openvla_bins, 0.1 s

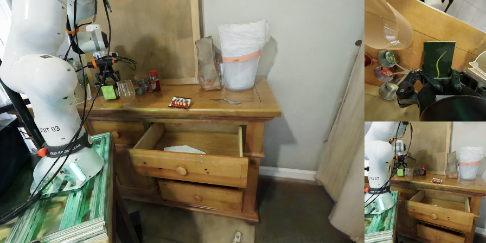R -442 -212 1113, 10 88 46, -99 13 -3, 67. Camera 354, -11 -87 -47

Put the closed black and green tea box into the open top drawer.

126 115 121 128 128 128 81
